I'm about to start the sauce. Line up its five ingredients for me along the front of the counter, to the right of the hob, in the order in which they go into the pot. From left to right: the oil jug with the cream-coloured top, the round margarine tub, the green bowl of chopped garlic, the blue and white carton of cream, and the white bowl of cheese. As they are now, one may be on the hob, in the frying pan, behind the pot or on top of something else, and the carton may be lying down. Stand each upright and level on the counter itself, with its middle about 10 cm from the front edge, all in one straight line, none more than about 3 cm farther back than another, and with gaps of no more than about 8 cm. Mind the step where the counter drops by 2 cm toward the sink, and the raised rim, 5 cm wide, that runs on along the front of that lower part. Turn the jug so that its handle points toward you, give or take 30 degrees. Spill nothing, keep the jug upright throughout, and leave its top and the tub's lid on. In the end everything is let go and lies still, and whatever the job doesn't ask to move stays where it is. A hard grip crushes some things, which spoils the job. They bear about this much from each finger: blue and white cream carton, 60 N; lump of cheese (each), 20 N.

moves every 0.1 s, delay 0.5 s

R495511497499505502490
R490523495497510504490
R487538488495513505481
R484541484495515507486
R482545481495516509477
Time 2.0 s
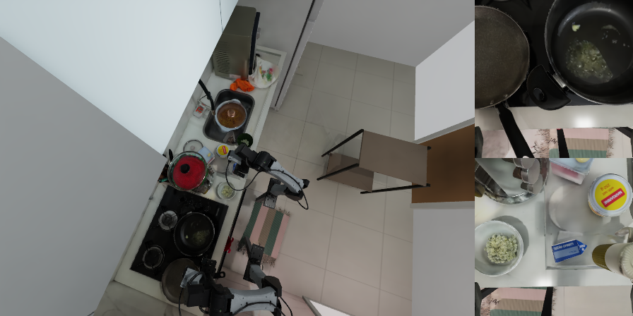C573 R498729313454588516534501594098 L452730185455588517535500594098

R480549481495517509484
R479552480495517509476
R478553480495516509483
R483545482496513507482
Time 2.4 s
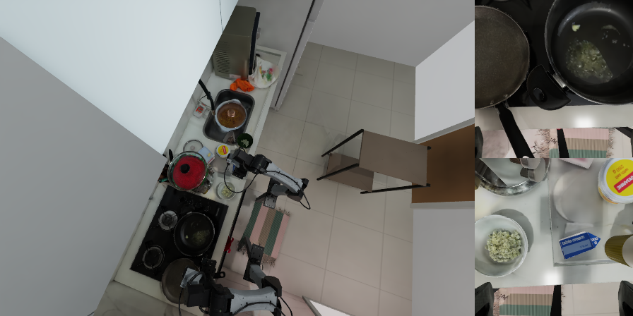C573 R497742309458590513540506592079 L452730185455588517535500594098

R487537485498509505490
R488516493500507506495
R489505499501505505500
R491497502501504505500
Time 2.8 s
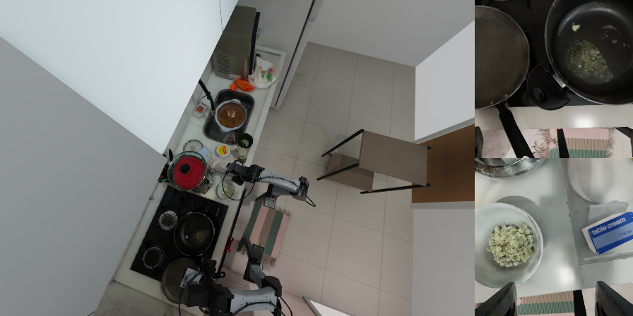C573 R495764300461592510549511586048 L452730185455588517535500594098

R494498502501503503500
R496499501501502502500
R497500501
hold
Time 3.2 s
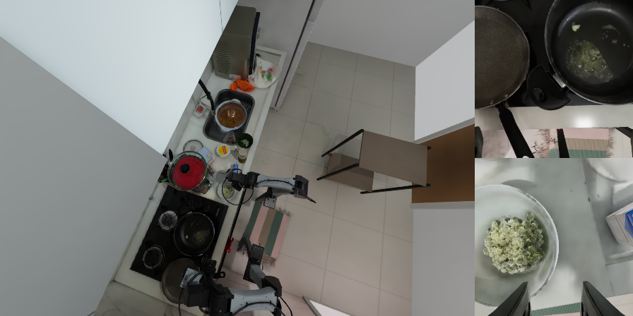C573 R493777294461592509554514583034 L452730185455588517535500594098

hold
hold
hold
hold
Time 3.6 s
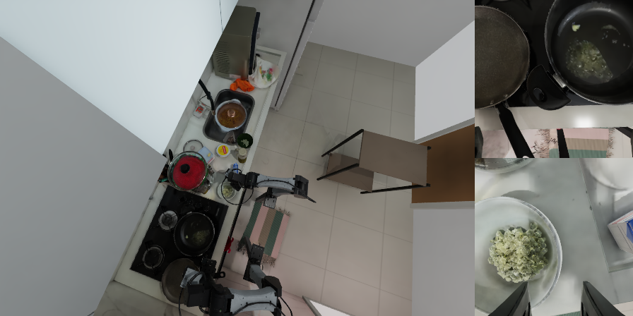C573 R492776295459590511556516582034 L452730185455588517535500594098

R495510501500500501500
R489519501500500503500
R487529502
R485530503500500503500
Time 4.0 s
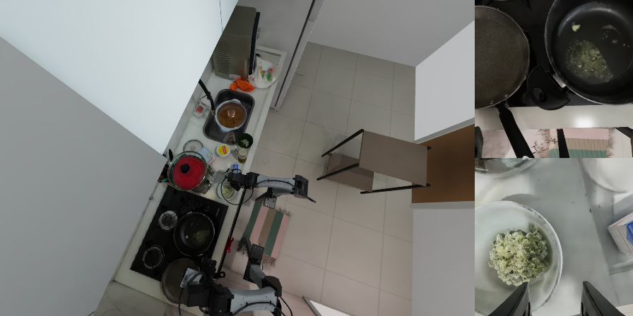C573 R491776295458590512556516581034 L452730185455588517535500594098

R487529502500500502500
R489528502500500501500
R492517502
R493506502
